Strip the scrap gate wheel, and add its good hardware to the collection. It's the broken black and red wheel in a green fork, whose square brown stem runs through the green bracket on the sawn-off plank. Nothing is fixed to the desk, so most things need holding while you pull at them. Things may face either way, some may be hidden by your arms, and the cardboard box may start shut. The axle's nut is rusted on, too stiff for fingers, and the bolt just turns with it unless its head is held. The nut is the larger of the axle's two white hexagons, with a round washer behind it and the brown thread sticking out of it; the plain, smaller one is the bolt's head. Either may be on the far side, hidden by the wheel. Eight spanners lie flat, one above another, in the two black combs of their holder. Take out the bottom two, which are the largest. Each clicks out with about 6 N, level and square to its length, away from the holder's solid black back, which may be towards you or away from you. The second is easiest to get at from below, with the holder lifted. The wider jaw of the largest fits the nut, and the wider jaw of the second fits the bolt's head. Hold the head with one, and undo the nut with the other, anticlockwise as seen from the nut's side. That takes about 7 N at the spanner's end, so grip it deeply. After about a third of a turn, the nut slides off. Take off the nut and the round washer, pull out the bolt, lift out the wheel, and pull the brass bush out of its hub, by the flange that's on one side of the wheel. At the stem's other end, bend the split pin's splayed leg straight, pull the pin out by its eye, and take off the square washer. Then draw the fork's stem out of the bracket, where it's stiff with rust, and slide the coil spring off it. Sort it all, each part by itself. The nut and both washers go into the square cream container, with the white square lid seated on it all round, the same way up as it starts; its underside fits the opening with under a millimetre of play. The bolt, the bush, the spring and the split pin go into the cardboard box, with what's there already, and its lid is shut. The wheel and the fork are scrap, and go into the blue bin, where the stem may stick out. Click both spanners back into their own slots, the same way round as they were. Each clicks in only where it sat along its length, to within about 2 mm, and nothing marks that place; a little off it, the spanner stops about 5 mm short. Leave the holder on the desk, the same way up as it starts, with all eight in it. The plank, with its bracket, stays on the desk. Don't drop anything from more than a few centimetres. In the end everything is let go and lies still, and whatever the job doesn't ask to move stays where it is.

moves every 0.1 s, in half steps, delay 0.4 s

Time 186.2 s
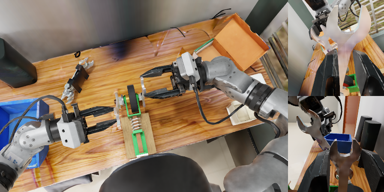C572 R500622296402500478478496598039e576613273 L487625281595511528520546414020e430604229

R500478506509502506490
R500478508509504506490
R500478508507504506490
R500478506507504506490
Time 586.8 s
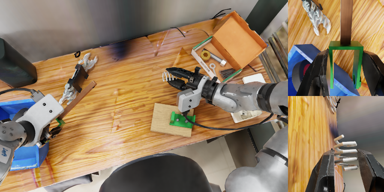C572 R516649313419532549496413549029e574597276 L445645281520591537569514429038e431592218

R519506507485512502490 L475496487506490500490
R521504508485512502490 L471498484506488500490
R519504507485510502490 L471498484507488498490
R519504507485510502490 L469498483507486498490
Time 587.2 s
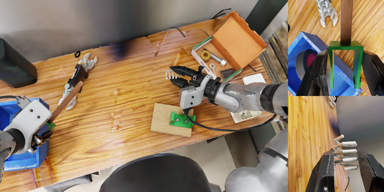C572 R518649314421534551500417556029e575597275 L439644279518588543574517435038e432593213

R518504509487512501490 L471496486509488498490
R520502510487512501490 L471498486506488500490
R520504510487512501490 L471498486506488500490
R519504507487512503490 L471498486507488498490
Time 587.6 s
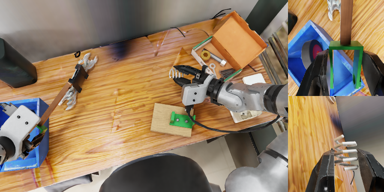C572 R520649315423537552504422562029e576596275 L434643277515586549579519442038e433594208

R517504507487512503490 L471498484507488498490
R519502507487512503490 L471498484507488498490
R519502507485512502490 L471498484507488498490
R519502507485512502490 L471498486507486498490
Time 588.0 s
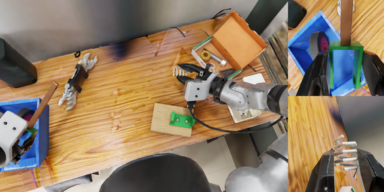C572 R523649317427541554508426567029e577595274 L428642275511583554583522449038e435595204

R517504507487512503490 L471498486506488500490
R523506508482514504490 L480500489504492499490
R530506512476518504490 L488500493502494499490
R534504513474520505490 L495502495
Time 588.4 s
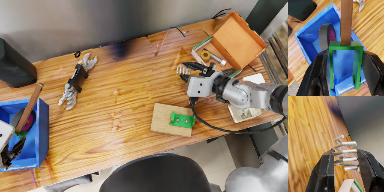C572 R526649318430544556513431571029e577594273 L423641272507580559587523457038e436595200

R533504515474522505490
R537506516474524503490 Le502488501
R537506516477522502490 Le502486501
R537508516475522502490 L501496502
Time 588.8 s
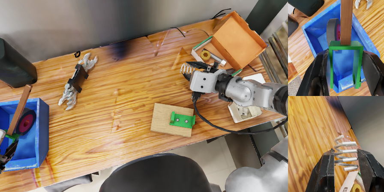C572 R529650319433549556520440577029e578593272 L419640271505579562589524462038e437596198

R537508516474522503490 L503488511506502500490
R539506519474524503490 L503496505
R539504517474524503490 L503498503
R539504517474524503490 L503500503
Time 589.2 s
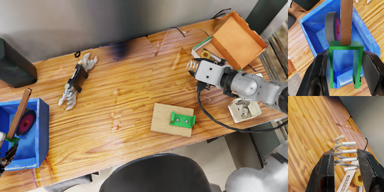C572 R533650322438556555531452582029e579592270 L419642269504580560590523463038e437595198

R537504518477522502490
R535502518479522503490
R533500517481520503490
R529500516481520503490
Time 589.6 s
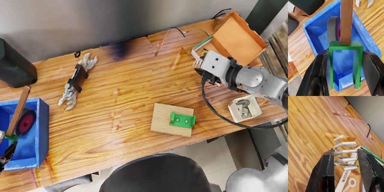C572 R539651324444563553541466584029e579591269 L419641270504579561589525463038e437594199

R527500515484518504490
R523500514485516502490
R519500513487512503490
R517500513487512503490
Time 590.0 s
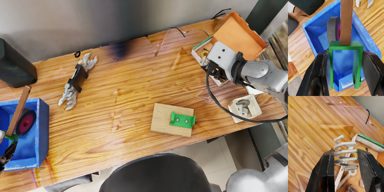C572 R544652326449570550551478583029e579590269 L419641270504579561590524463038e437594199

R517498513489512503490
R515496512491510502490
R513496512491510502490
R510498511493508502490
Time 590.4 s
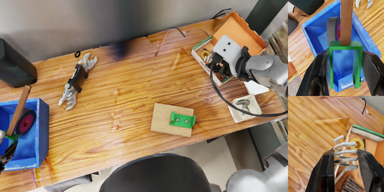C572 R547652328452574547558486580029e579590270 L419641270505579562590524463038e437594199

R510498511493508502490
R511496511496508501490
R514498510494508500490 Le502488501
R513496512493508502490 Le502488501
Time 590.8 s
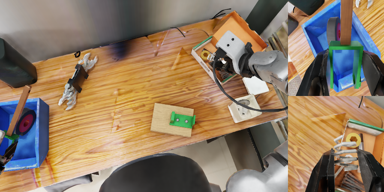C572 R550653329454576545562492578029e578590271 L419641270505579562590524463038e437594199

R511496511493508502490 L501494502
R511496511493510502490 L498488506
R511496511493510502490 L498496501
R513496512493510502490
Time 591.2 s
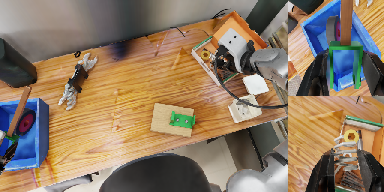C572 R551653330455578543565495576029e577590271 L419642270505580560590523462038e437594199

R511496511496508501490
R508494510
R504494509
R502494509
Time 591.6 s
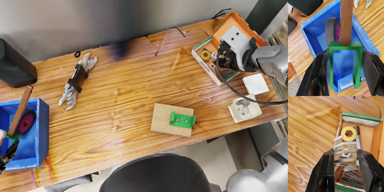C572 R553653330456580541568500573029e577590272 L419641270505579561589524462038e437593199

R500494508
R500496506
R500496506
R500496506
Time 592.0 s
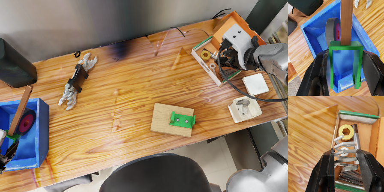C572 R554653331457581540570501571029e576590273 L419641270505579561589524462038e437593199

R500496506
R500496506
R500496506
R501496504
R501498504
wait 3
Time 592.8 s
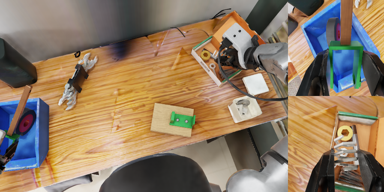C572 R554653332457581541570501571029e576590273 L419641270505579561589524462038e437593199

hold
R501512498 L502512501
R502524499 L502522501
R504532499 L502532501
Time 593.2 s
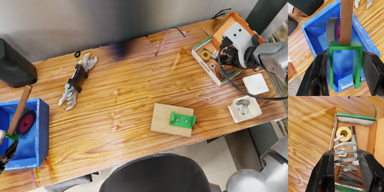C572 R554653332457580541570501571029e576590273 L419641270505579561589524462038e437593199

R505530503 L504534501
R505526503 L504532501
R505516503 L504524501
R505512503 L504522501
R506512502 L504522501
